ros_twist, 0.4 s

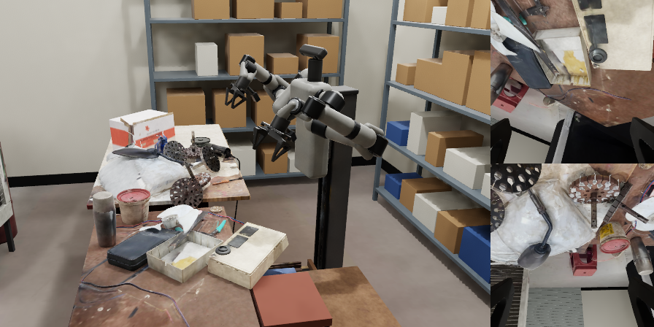R 276 -248 360, 55 4 -83, 1 100 5, 89. L 347 329 320, 49 -3 -87, -38 89 -25, 89. Camera 924 1694 820, -33 -88 -34, -94 35 0

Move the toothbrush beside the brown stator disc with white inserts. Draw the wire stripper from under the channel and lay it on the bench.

right_twist: {linear: {x: 0.000, y: 0.000, z: 0.000}, angular: {x: 0.00, y: 0.00, z: 0.00}}
right_gripper: {position: 0.089}
left_twist: {linear: {x: 0.092, y: 0.067, z: -0.120}, angular: {x: -0.40, y: 0.23, z: 0.48}}
left_gripper: {position: 0.089}
